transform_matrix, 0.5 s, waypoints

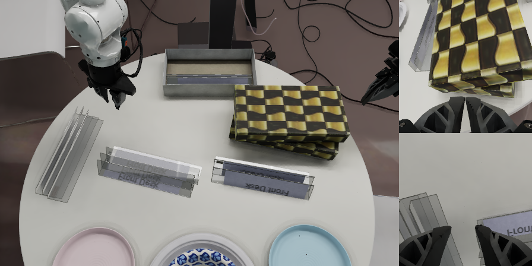R 484 -306 130, 6 -13 -99, 51 85 -8, 22. L 498 330 136, 30 -65 -70, -90 4 -43, 0. Camera 964 -94 803, -50 1 -87, 2 100 0
right matrix: -0.857 0.513 0.058 0.484 0.503 0.855 -0.129 -0.306 -0.116 -0.081 -0.990 0.130; gripper: 0.022
left matrix: -0.302 -0.903 0.304 0.498 -0.760 0.036 -0.648 0.330 0.575 -0.427 -0.698 0.136; gripper: 0.000

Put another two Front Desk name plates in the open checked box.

right matrix: -0.966 0.224 0.131 0.555 0.140 0.875 -0.463 -0.385 -0.218 -0.429 -0.876 0.138; gripper: 0.027
left matrix: -0.302 -0.903 0.304 0.498 -0.760 0.036 -0.649 0.330 0.575 -0.427 -0.698 0.136
